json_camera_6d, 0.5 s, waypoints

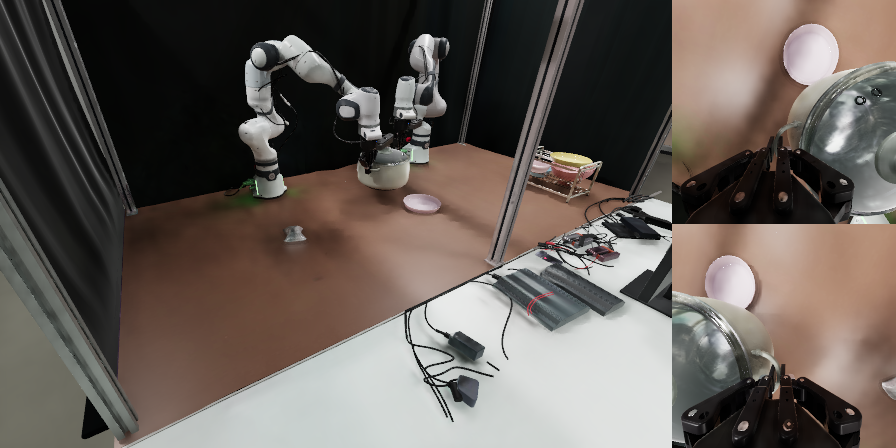R 148 -246 1441, 5 80 60, -58 51 -64, 11. L 323 -380 1650, -4 89 46, -54 37 -76, 10. Camera 726, 0 -86 -51
{"right": {"position": [0.148, -0.246, 1.441], "rotation": [0.814, 0.316, -0.488, -0.579, 0.507, -0.639], "gripper": 0.011}, "left": {"position": [0.323, -0.380, 1.650], "rotation": [0.841, 0.275, -0.466, -0.539, 0.368, -0.757], "gripper": 0.010}}

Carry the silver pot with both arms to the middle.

{"right": {"position": [0.146, -0.284, 1.501], "rotation": [0.805, 0.297, -0.514, -0.588, 0.514, -0.625], "gripper": 0.000}, "left": {"position": [0.322, -0.414, 1.714], "rotation": [0.847, 0.264, -0.462, -0.529, 0.322, -0.785], "gripper": 0.000}}
